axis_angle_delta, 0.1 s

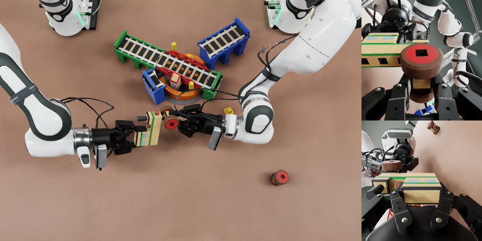R 607 -122 171, -16 93 -34, 55 -20 -81, 64. L 549 -22 207, -13 -98 18, -55 22 81, 32. Camera 859 22 1059, -33 -1 -94, 0 100 -1

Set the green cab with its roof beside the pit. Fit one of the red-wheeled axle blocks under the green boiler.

right rotation: -0.55 0.83 -0.01 0.1; gripper: 2.4
left position: 0.0 -0.1 0.0; rotation: -0.57 0.58 0.58 0.9; gripper: 0.0
